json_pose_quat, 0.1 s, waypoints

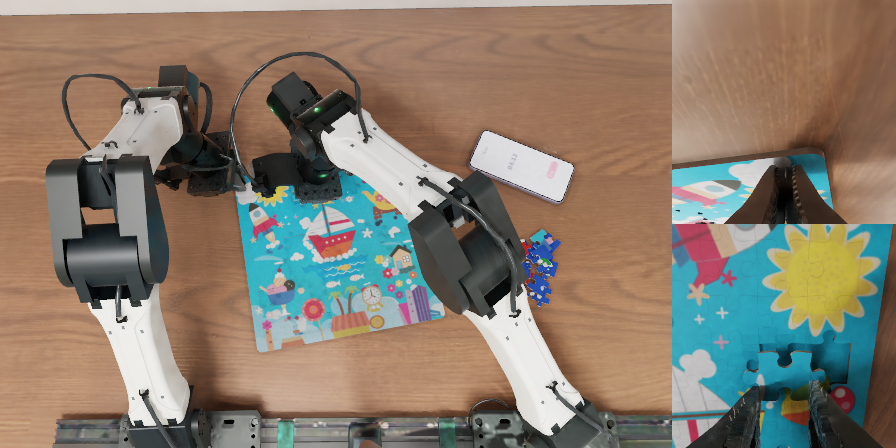R 387 90 32, 2 20 -98, 98 18 5, 25. L 401 208 20, -3 -36 -93, 100 -7 0, 0. Camera 27 30 890, 33 1 -95, 0 -100 -2
{"right": {"position": [0.387, 0.090, 0.032], "rotation": [0.056, -0.636, -0.766, -0.083], "gripper": 0.025}, "left": {"position": [0.401, 0.208, 0.020], "rotation": [0.126, 0.718, 0.671, -0.136], "gripper": 0.000}}

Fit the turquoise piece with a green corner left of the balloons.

{"right": {"position": [0.387, 0.091, 0.025], "rotation": [0.054, -0.633, -0.767, -0.085], "gripper": 0.020}, "left": {"position": [0.391, 0.208, 0.010], "rotation": [0.108, 0.722, 0.669, -0.141]}}
